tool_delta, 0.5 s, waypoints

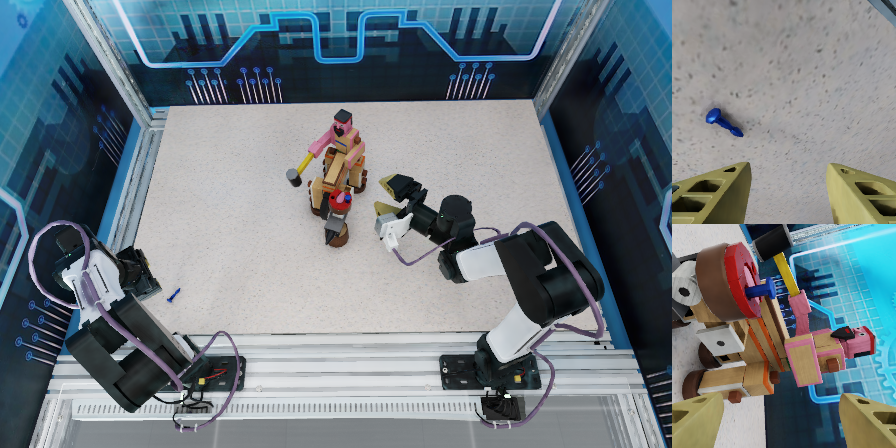R 85 775 514, -77 7 64, 10 -97 22, 64. L -424 855 358, 6 93 35, -50 -28 82, 41. Camera 933, -2 87 49, 100 2 0

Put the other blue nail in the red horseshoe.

R500500500500500500499 L516455497513493445501
